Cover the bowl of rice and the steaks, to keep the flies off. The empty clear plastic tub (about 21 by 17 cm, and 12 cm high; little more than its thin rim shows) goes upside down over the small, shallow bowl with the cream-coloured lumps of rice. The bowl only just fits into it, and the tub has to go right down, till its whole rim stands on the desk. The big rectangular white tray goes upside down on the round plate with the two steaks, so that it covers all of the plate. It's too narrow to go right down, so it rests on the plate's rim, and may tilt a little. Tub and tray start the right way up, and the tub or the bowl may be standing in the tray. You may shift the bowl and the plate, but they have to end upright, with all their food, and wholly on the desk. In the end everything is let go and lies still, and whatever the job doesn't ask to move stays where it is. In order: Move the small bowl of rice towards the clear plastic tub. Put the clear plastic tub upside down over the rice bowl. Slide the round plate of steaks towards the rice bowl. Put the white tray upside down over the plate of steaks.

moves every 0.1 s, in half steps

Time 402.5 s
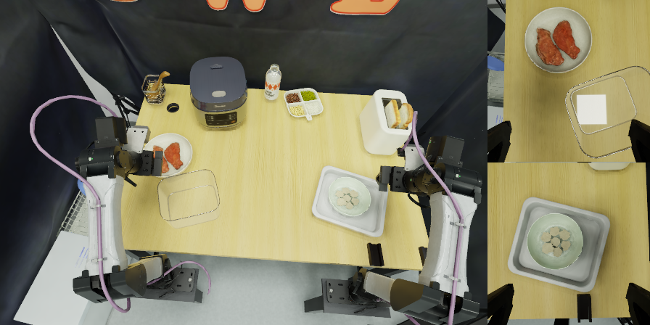C560 R606682342503590543600501492090 L425678354503587549600501491090

R515526505488504507460
R528552509477508516460
R528556509475508517460
R525564507471506521477
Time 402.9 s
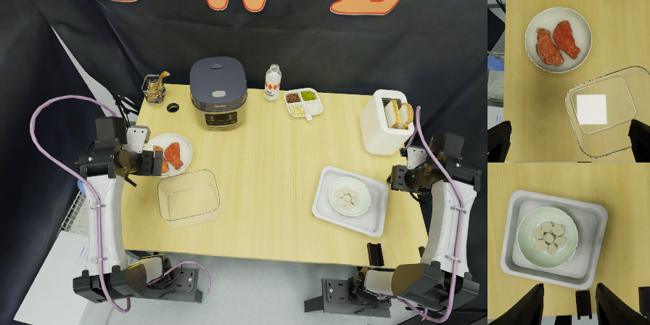C560 R612690344500594533599505485035 L425678354503587549600501491090

R520562502473504525487
R514554501477504525500
R517558502476506527500
R514560501479506528500
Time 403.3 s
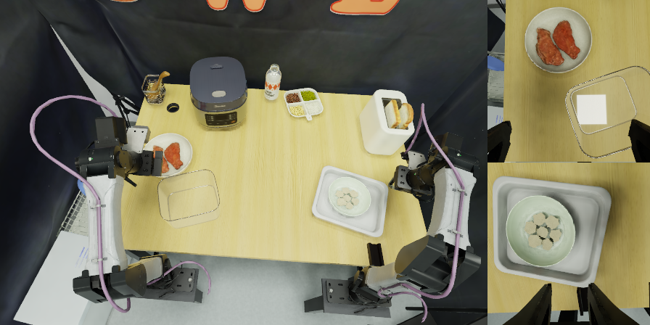C560 R617701345491597521597513479028 L425678354503587549600501491090

R514558501479506528500
R510566501482504529500
R501572502484504528500
R498576504485504527500
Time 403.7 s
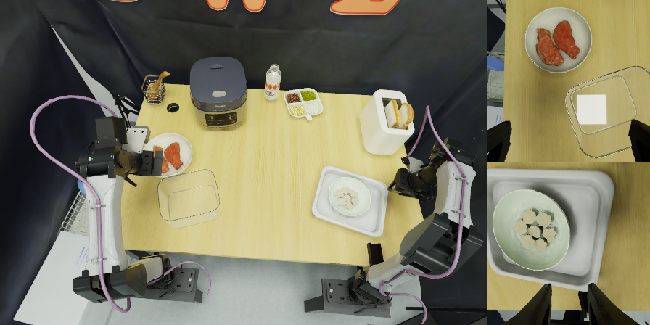C560 R621712346481597512594522473028 L425678354503587549600501491090

R494564501488504523500
R488556503494502517500
R480546502497500511500
R478542501501500509500
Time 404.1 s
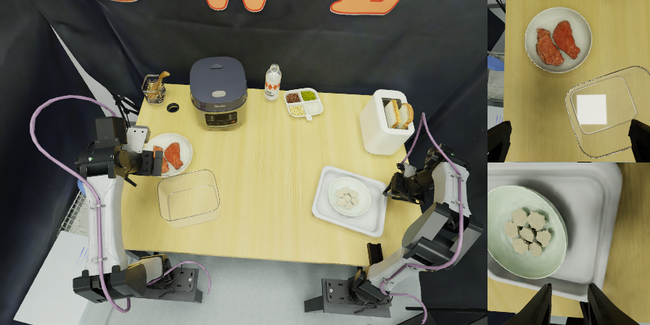C560 R621722346476597508592526470028 L425678354503587549600501491090

R481538504500500507500
R481532504500500507500
R481524506500500507500
R480524502498500508500
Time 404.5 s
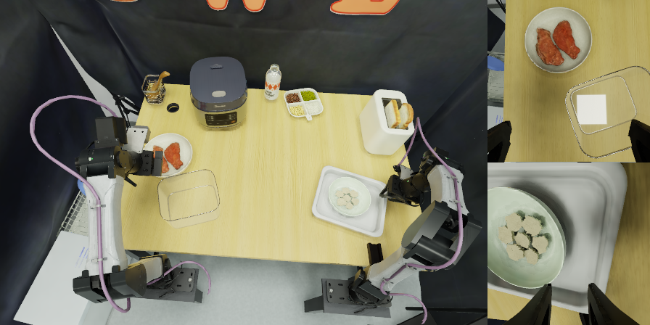C560 R621726347476597510592526471028 L425678354503587549600501491090

R479524500496500509500
R478526499496500509500
R477526497496500509500
R479520496496500509500
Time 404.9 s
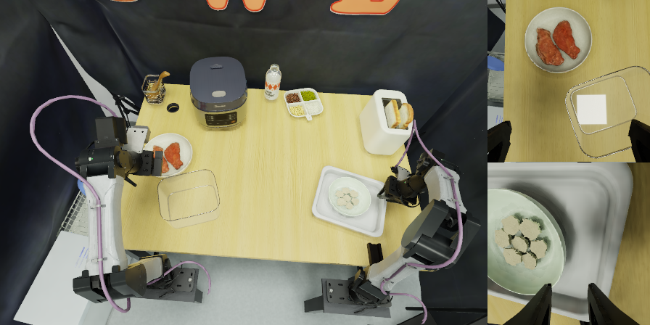C560 R620729347476597510592526471028 L425678354503587549600501491090

R482514497496502509500
R484508496496502509500
R483508494494500510500
R482508492493500508500
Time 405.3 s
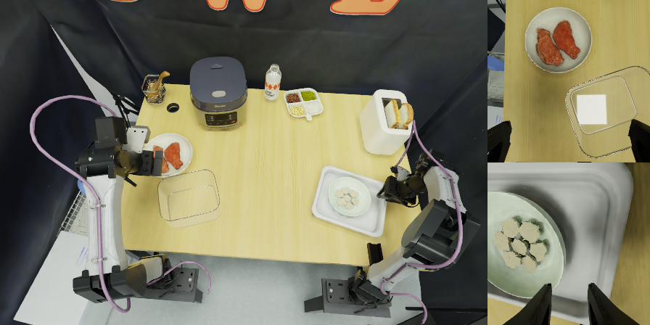C560 R620729348476597511592526470028 L425678354503587549600501491090

R482508492493500508500
R482506492493500508500
R482506492493500508500
R483506491493500508500
R483506491493500508500
R483506491493500508500
R483506491493500508500
R483506491493500508500
R483504491495500507500
R486502492495500507500
R489500493496500505500
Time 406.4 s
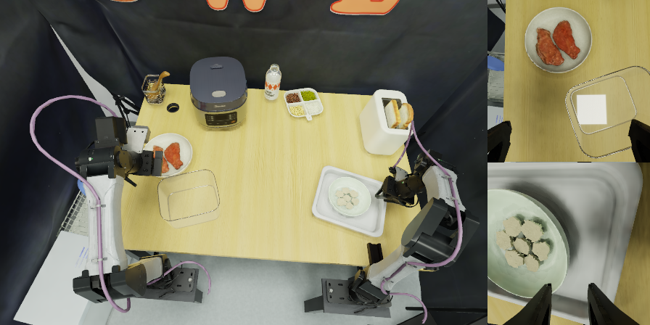C560 R619730347474596510591528470028 L425678354503587549600501491090

R492500493
R494500494
R494500494
R494500494
R496500493
R496500493
R494500494
R494500494
R496500493
R496500493
R494500494
R488520495
R480538498498498504500
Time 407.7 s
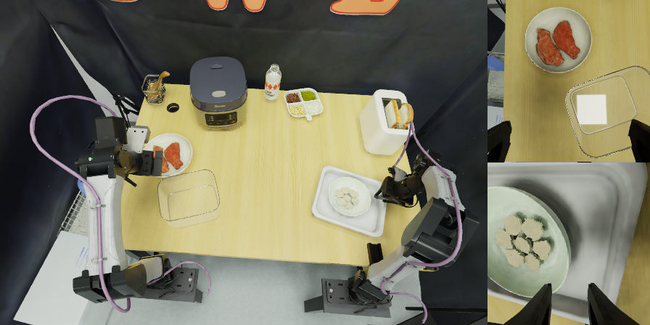C560 R618731347474596509591528469028 L425678354503587549600501491090

R479550500
R483548507
R491538512
R498522513
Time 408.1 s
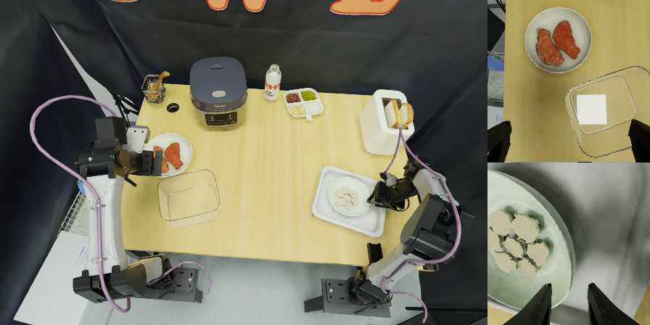C560 R614738346472596506591529470028 L425678354503587549600501491090

R499518514
R500518512
R495522507
R494522506
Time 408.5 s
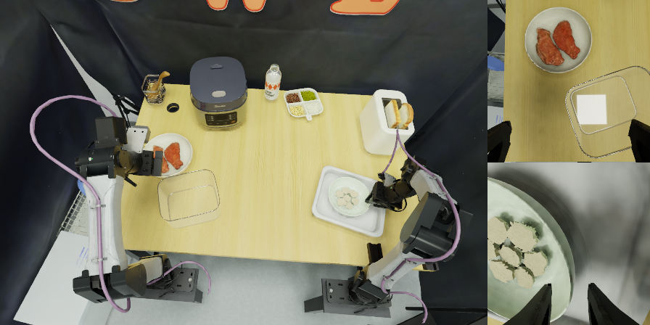C560 R614741347472596507591529470028 L425678354503587549600501491090

R496520505
R497520506
R497516506
R499510505
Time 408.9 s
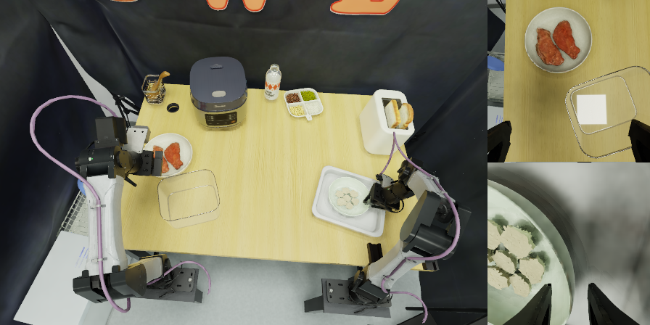C560 R613744347472596507591529470028 L425678354503587549600501491090

R499504505
hold
hold
hold
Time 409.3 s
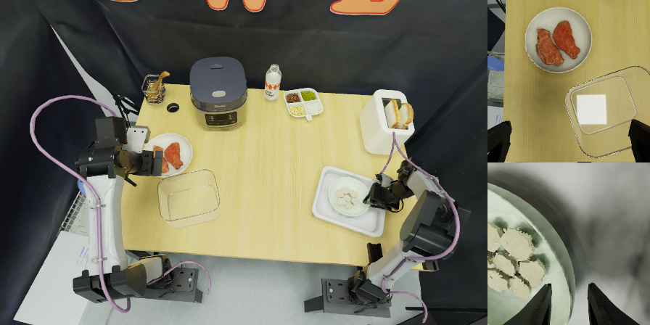C560 R613744348472596508591529470028 L425678354503587549600501491090

R498502501501500502472
R498502501501500502472
R500502500501500502489
R500500500500500500495
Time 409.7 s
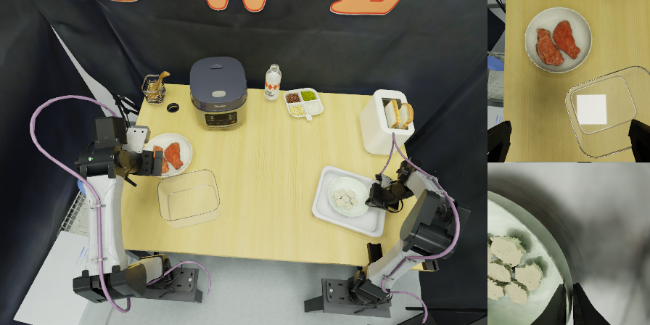C560 R613745348472596507591529469005 L425678354503587549600501491090

hold
hold
R498478504504500502496
R495458507505500504496
R498428504504500502496
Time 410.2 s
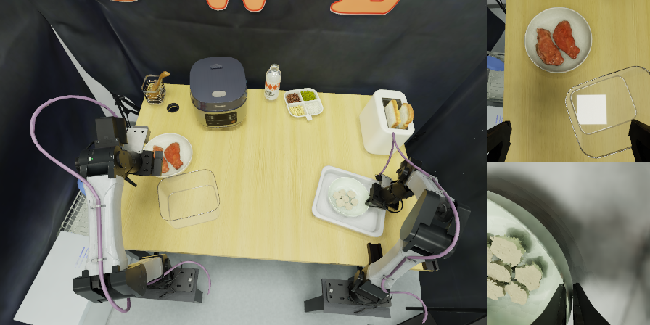C560 R613745347472596507591529469005 L425678354503587549600501491090

R501398502502500499496
R501408502
R499430498
R495460491
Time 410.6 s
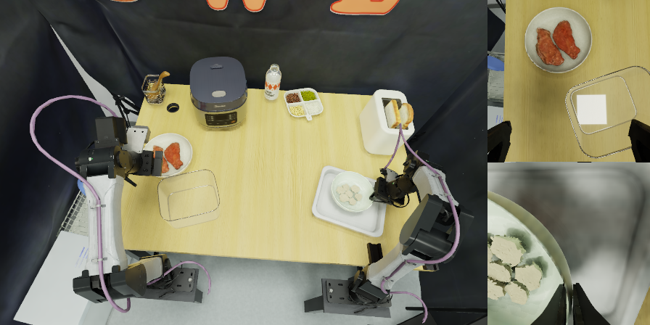C560 R614736349472596508591529470005 L425678354503587549600501491090

R496472493
R499474498
R501474502
R501474502
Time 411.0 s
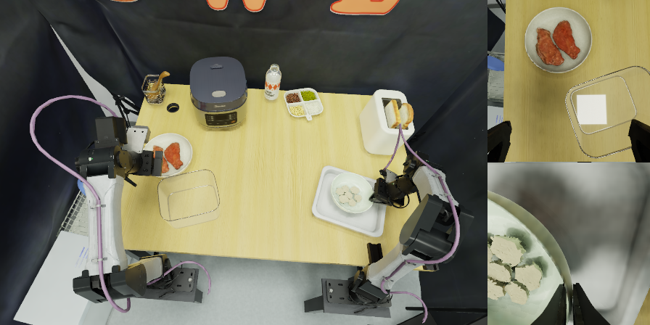C560 R613735347471596506590529469005 L425678354503587549600501491090

R501474502
R501474502
R502474503
R501474502
R502474503
R503474505506500499496
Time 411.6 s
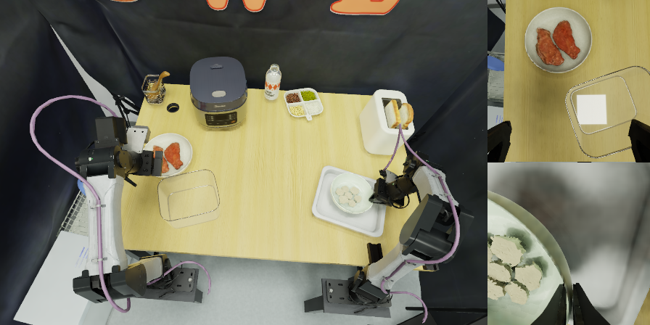C560 R613735347471596505590529469005 L425678354503587549600501491090

R504474507506500499496
R504474507506500499496
R477468516505498497496
R447462524
R425456529503498498496
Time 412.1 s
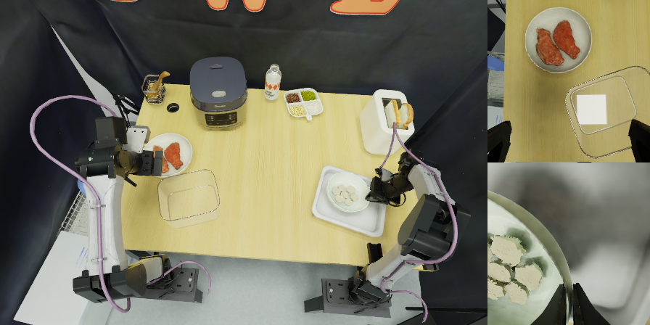C560 R607734349471596504591529471005 L425678354503587549600501491090

R440458523
R443460521
R438462520503506498496
R425460522
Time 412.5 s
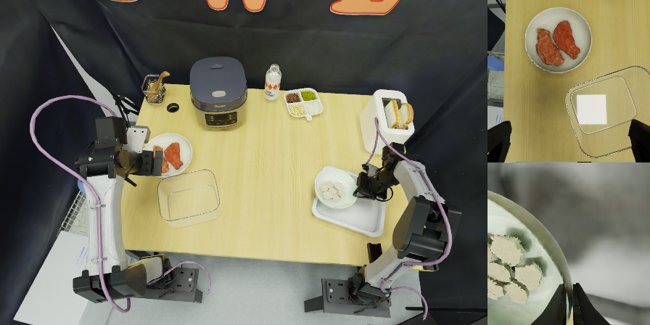C560 R596732351471596502592528472005 L425678354503587549600501491090

R439462521
R441464518505506497496
R438466517504508495496
R427468517504508495496
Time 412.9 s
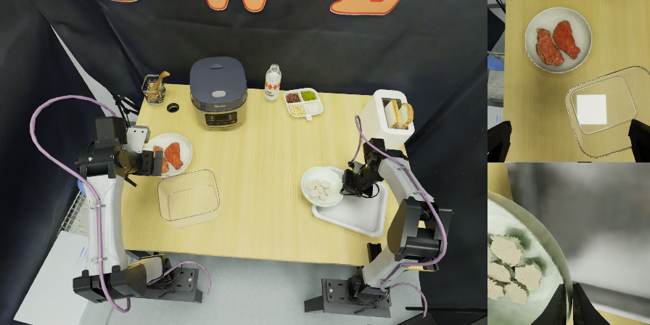C560 R584730352472596500592526472005 L425678354503587549600501491090

R438468517505506497496
R442470515507508496496
R440472516509510495496
R428474516510510494496
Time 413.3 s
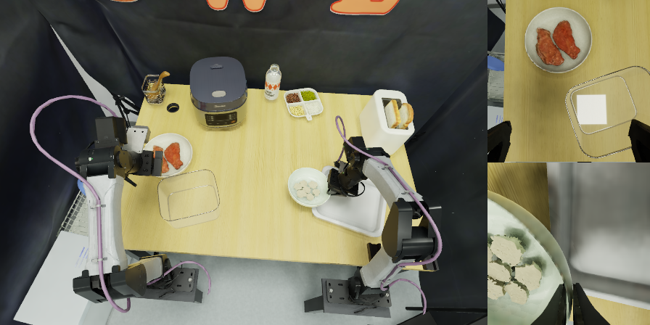C560 R574730352474596497593524471005 L425678354503587549600501491090

R437472518511506496496
R439474521514508496496
R437476522517512497496
R425480522519512496496
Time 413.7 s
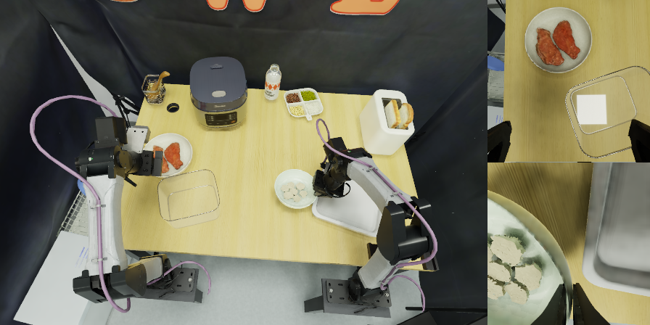C560 R560730350477597497593521471005 L425678354503587549600501491090

R436480521520508498496
R438490520519510501496
R439500521521512500496
R429510518521512500496
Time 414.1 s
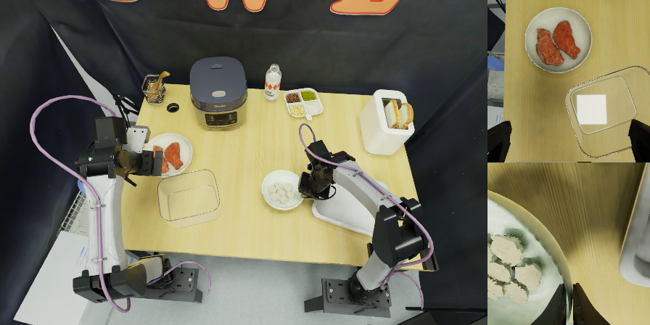C560 R549731349478598500593521470005 L425678354503587549600501491090

R440510516519510501496
R459530521515510503496
R479548528515512503496
R486558529513510502496
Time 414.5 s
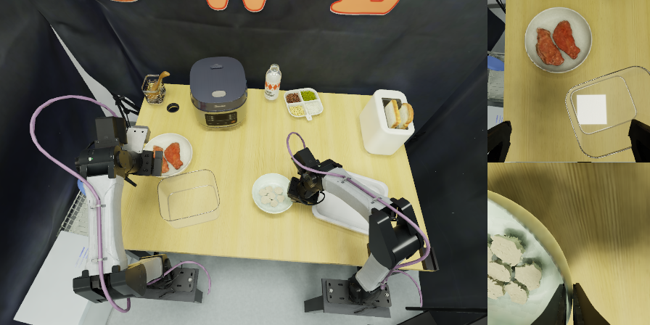C560 R542736347478597503592522469005 L425678354503587549600501491090

R489548529512508500496
R484536532514504504496
R484528532515502505496
R486528529512502505496
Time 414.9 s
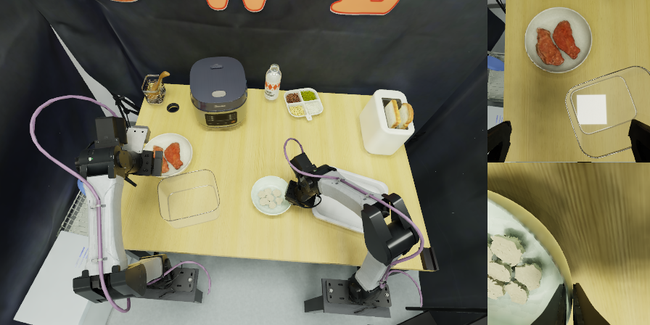C560 R541743348478597504592523467005 L425678354503587549600501491090

R489526525509500504496
R490518522509500504496
R493512516508500502496
R497508511505500501496
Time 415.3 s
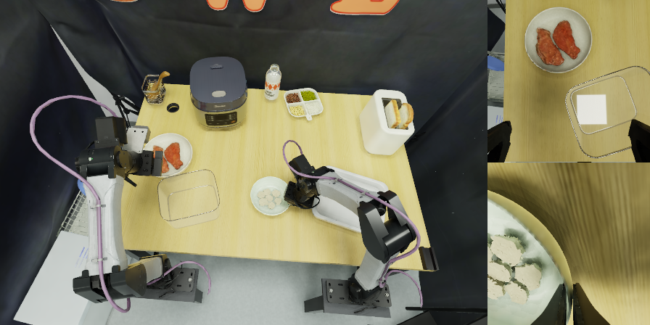C560 R541746349477597505592523467005 L425678354503587549600501491090

R502512503502500499496
R504514500501500497496
R505514497
R505514497
R505514497
R505514497
R505514497
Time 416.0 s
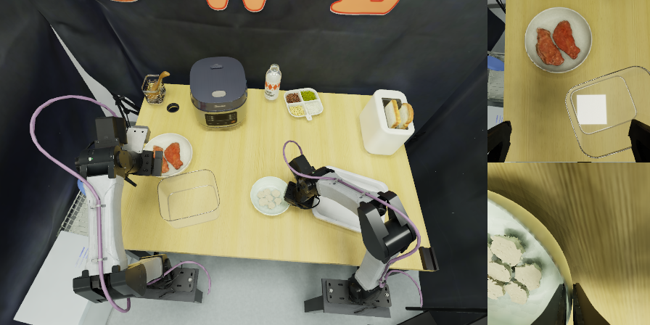C560 R541746349477597506592524468005 L425678354503587549600501491090

R505514497
R504514500
R503514498
R504514500
R506514499
R504514500
R504514500
R504514500
R504514500
R503514498498500497526 L523508492494514506460
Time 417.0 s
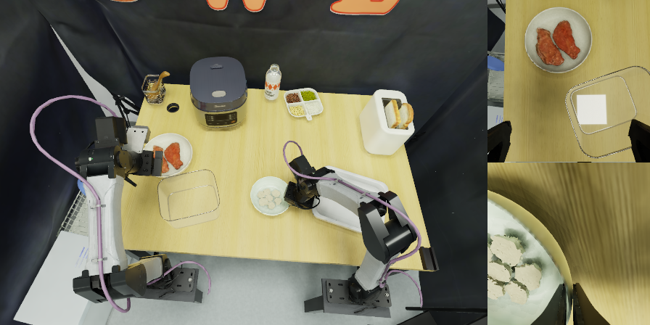C560 R541746349477597506592524468008 L426678354503587549600501491080

R504512500498500497526 L544516484487530510460
R510484497498500497518 L561524474483542514473
R514446501 L561528465478546517494
R523414503 L551530464478544517500
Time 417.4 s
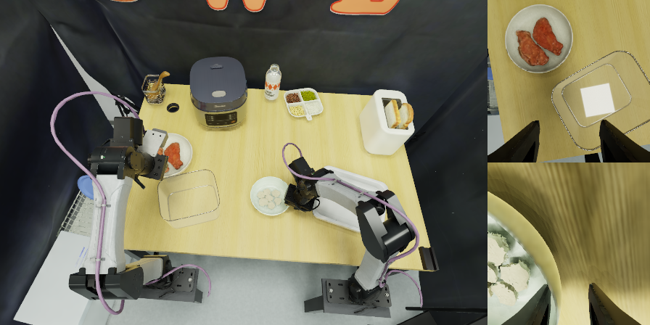C560 R541748347478598503592521467029 L434679352508589544596505474045

R530388508 L544530463478540517500
R530384513507500500500 L532526468481534515500
R552402510502500499500 L532524468483534514500
R571422503495498496500 L529524467483532514500
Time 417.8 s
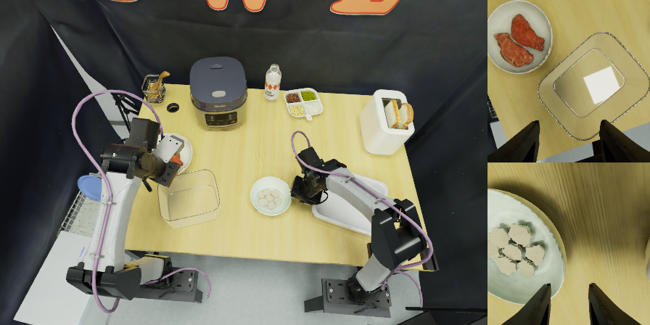C560 R546734348478597504591522466029 L443682348509593535588509453045

R585434500493496495500 L532524468483534514500
R589440498495494496500 L531526466483534514500
R589444498497492499500 L528526465483534514500
R589448498497492499500 L527526463483534514500
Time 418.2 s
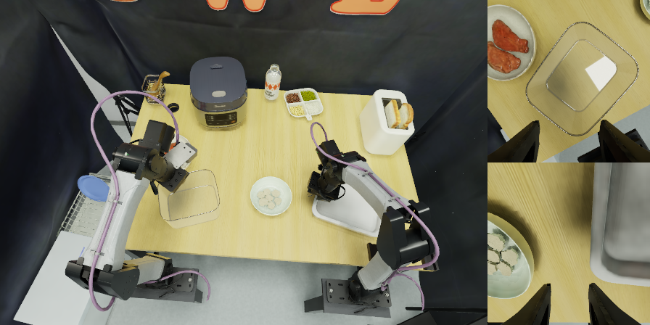C560 R561729349481598499591518463029 L449685344510595529577511438045

R590454499498492501500 L527526463483534514500
R587458499501490502500 L526526462481534515500
R586462497501490502500 L525526463481534515500
R588464496501490502500 L522526462484536516500
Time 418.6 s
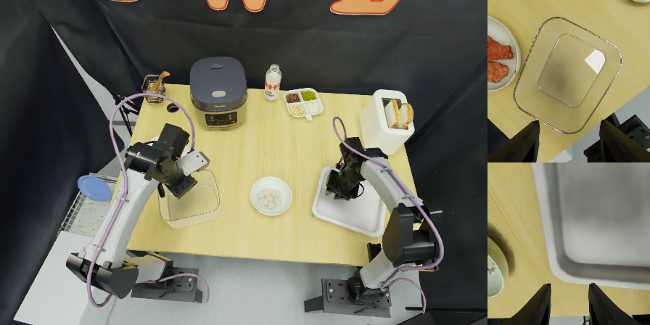C560 R576728349481598496591516462029 L455687340509597522565511424045

R588464496502490503500 L521528460484536516500
R588468496502490503500 L521528460484536516500
R587472491503490505500 L519530461484534516500
R586476490503490505500 L518534460482534517500
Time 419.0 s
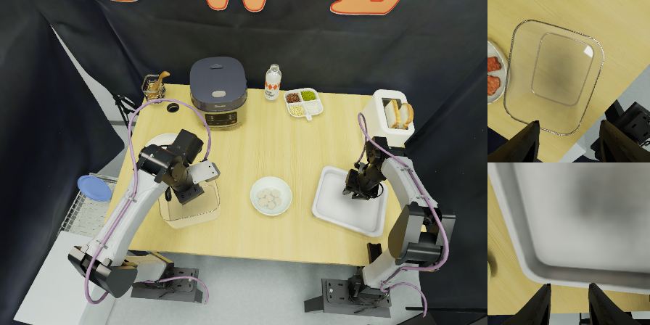C560 R589726348480598496591517462029 L459690336507598517551511415045

R585480488503490505500 L516536459482534517500
R584482489505490504500 L514546460481534515500
R583484487505490504500 L512558461481534515500
R584484486506492506500 L510564462484532516500
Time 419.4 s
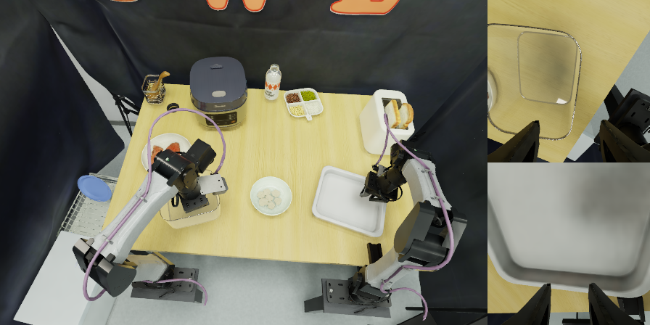C560 R605726346478598498590519462029 L463698330502600507533506406045

R582482485507492505500 L508574477488524511500
R579482485509492504500 L504582491493516508500
R571482482509490504500 L500584500498508504500
R555482487509490504500 L502566503501506502500
